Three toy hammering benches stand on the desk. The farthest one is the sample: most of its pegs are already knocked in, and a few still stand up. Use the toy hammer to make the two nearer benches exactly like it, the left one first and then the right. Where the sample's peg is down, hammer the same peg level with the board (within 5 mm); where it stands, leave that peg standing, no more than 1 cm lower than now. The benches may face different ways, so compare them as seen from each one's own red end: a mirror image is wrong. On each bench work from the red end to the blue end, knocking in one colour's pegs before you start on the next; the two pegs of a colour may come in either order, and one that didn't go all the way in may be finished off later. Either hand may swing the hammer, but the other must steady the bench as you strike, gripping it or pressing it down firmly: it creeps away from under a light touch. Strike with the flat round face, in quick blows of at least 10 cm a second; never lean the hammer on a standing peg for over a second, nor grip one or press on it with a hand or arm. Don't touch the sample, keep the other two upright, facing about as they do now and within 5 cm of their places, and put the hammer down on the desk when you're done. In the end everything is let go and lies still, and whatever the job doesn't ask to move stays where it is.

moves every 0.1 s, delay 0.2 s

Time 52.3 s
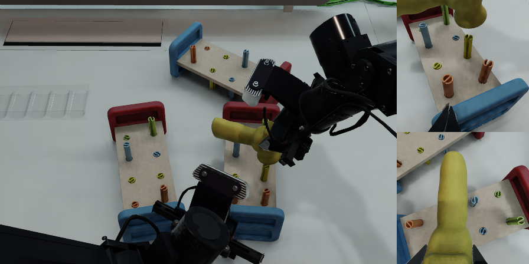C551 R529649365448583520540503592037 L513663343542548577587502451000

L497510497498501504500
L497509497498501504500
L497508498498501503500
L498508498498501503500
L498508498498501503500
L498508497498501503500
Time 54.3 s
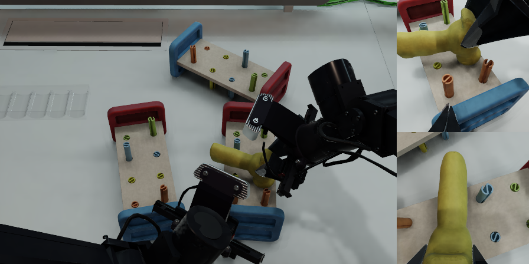C551 R528665364444580522537501593037 L513663343542549577587503451000

R486450490501486506490 L493524492495503509500
R474464473503472515490 L493524492494503508500
R471486463502467518490 L493524492494503508500
R472492469504468519490 L493524491494503508500
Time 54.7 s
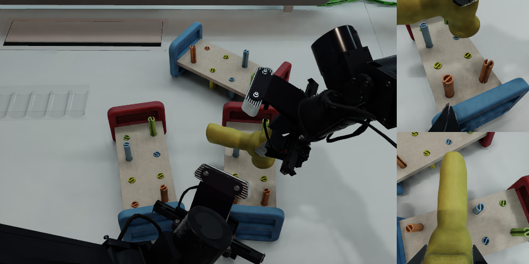C551 R525651363440578517528501596037 L513663343541549577587504451000

R483513482503481512490 L493525491494504509500
R492530492501491505490 L493524491494504509500
R501548498 L493524491494503508500
R504557499 L493525491494503508500
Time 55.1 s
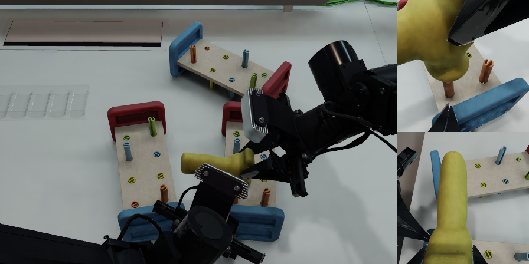C551 R518649353424565497497502600037 L513663343541549577587504451000

R504543499 L493524492495504508500
R503525499499501496490 L493524492495503508500
R501484501498502495490 L493524491494503508500
R498455503498502494490 L493524492494503509500
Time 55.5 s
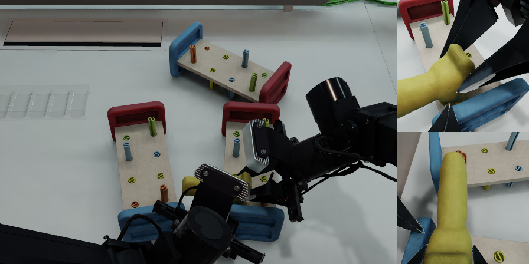C551 R518664352421561496494499600037 L513663343541549577587503451000

R507443508498501498490 L493524492494503509500
R518449511498500501490 L493525491494504509500
R523477509496500501490 L496515494497503504500
R518495507497499501490 L500504497499502500500
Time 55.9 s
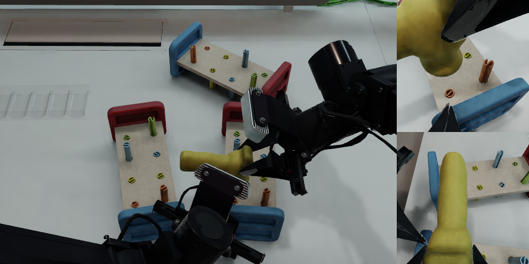C551 R519648356423563498496498600037 L513663343541549577587504451000

R509502503 L500505497
R502500501 L498507497498501502500
R498499499 L498508497498501502500
L498508498498501503500
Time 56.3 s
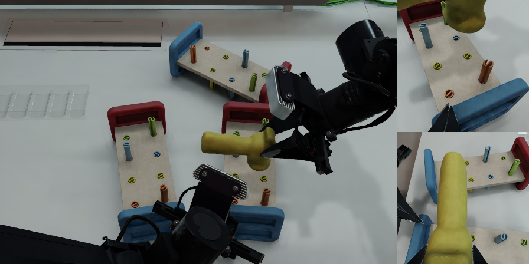C551 R525644359423563497497501600037 L513663343542548577587503451000

L498508498498501503500
L498508497498501503500
L498508497498501503500
L497508498498501503500
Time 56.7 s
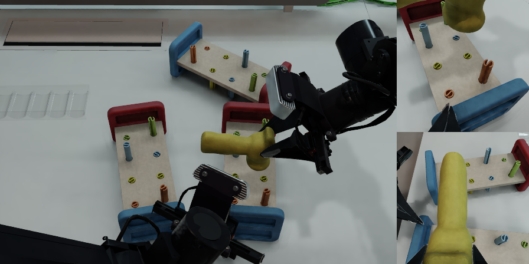C551 R525644359422563496496501600037 L513663343542548577587503451000

L497508498498501503500
L498508497498501503500
L498508497498502503500
L497508498498501502500
L498508497498501502500
L498507497498501503500
L498508498498501503500
R516499497493508500490 L499498499499501501500
R531498494486516500490 L500488500500500500500
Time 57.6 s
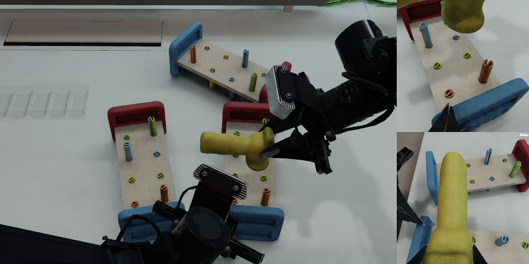C551 R525644359422563496496501600037 L513663343542548577587503451000

R547506489479524501490 L496483500
R552513486476528502490 L493479500
R552522484474529502490 L489475501502499497500
R550526484475529503490 L486469503504498493500
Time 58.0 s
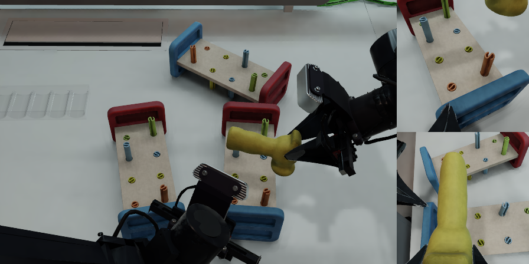C551 R537645356422562502517519597037 L511663341540554574586506449000

R545533484475529505490 L484468502504498492540
R541537484476530506490 L483469501504498493540
R532543487477529507490 L483469500504498493540
R525547491479528507490 L483470499504498494531
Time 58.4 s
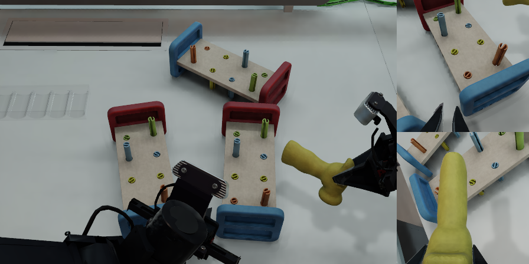C551 R557656350422562512549549572037 L504659339540555573586506449020

R514539496484522506490 L484469498505499494517
R507530500488517505490 L485469498505499494507
R503521502494510503490 L491471499504498493500
R502519501497505501490 L495474500504498493500
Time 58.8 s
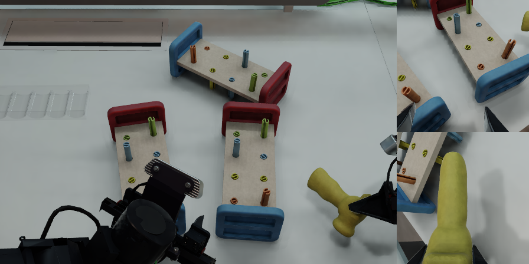C551 R564671346423560520563566541037 L496655337540555573586506449059

R501512501 L500477503504498493500
R501506500 L503479505504498493500
R501503500500500500523 L505480506504498493500
R500502499499500500523 L505479506505498492500
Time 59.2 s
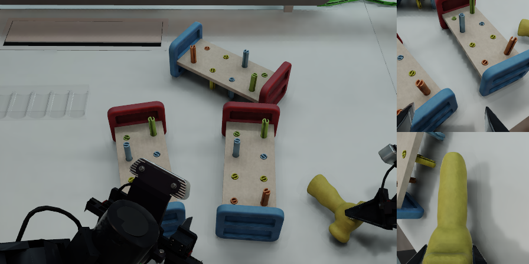C551 R564677347423560524564569533037 L492652334540555573585507449060

R500502499500500500520 L506479506505498492500
R501501499 L506478506505498492500
R501501499 L504482506504498493500
R500502498 L503488504503498495500
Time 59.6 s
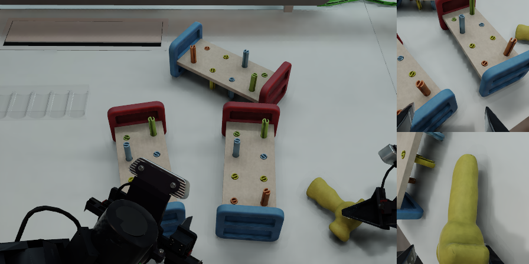C551 R564677347423560523564570533059 L492650335540554574586506449060

R500501498 L501494502
R500501499 L500497501
hold
hold
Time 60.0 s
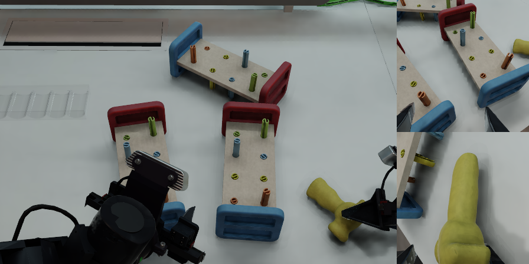C551 R564678347423560523564570532059 L493647336541550576587503450060

hold
R506495498
R512490496
R522482491
R528477487
R529476484
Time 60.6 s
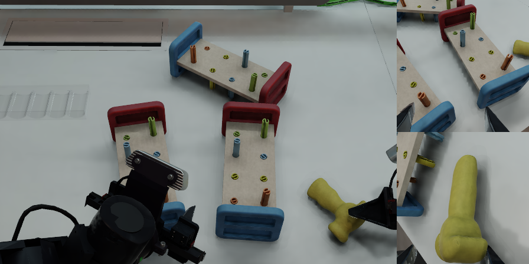C551 R568675346424559525564569533059 L493647336542549576587503451060

R527478483497498500500
R520483486497498500500
R515487488498498500500
R507494491
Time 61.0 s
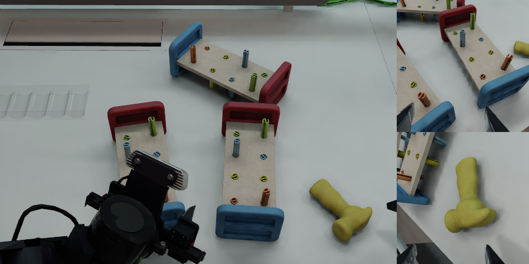C551 R580666343424559526565569533059 L493647336542549576587503451060

R502498494
R500501496497498500500
R500501497
R499502497
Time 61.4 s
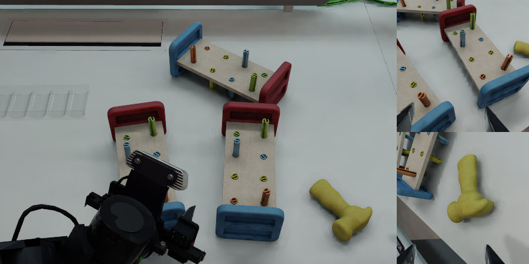C551 R583663342424559526564569533059 L493647336542549576587503451060

R499501497
R500501498
hold
hold
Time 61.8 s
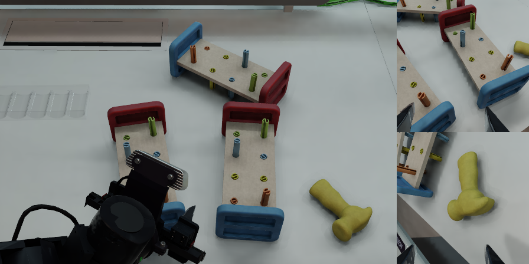C551 R583663341423559525564569533059 L493647336542549576587503451060

hold
hold
hold
hold
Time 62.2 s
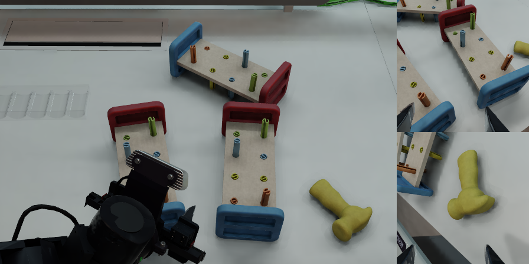C551 R583663341423560524564570532059 L493647336542549576587503451060

hold
hold
hold
hold
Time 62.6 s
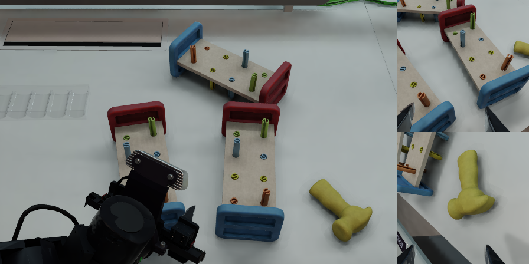C551 R583663341423560524564570532060 L493647336542549576587503451060

hold
hold
hold
hold
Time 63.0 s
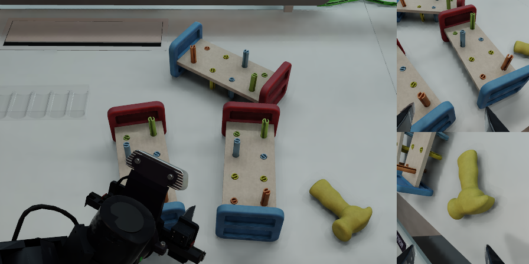C551 R583663341423560524564570532060 L493647336542549576587503451060

done
